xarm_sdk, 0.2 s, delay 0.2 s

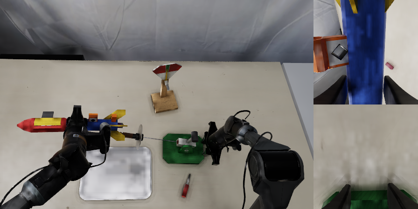R 300 -242 17, 1 24 -97, -100 5 0, 40. L 296 201 244, 70 21 -68, -71 12 -69, 39. Camera -4 -3 926, 48 -5 -88, -2 -100 4
right.set_servo_cartesian([299.5, -242.3, 16.8, -179.9, 13.8, -92.9])
right.set_gripper_position(345)
left.set_servo_cartesian([296.0, 201.2, 244.5, -134.6, 13.7, -86.1])
left.set_gripper_position(337)

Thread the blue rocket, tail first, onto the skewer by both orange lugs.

right.set_servo_cartesian([299.5, -242.3, 16.9, -179.9, 13.8, -92.8])
right.set_gripper_position(348)
left.set_servo_cartesian([262.2, 247.4, 233.7, -137.1, 14.5, -91.5])
left.set_gripper_position(0)
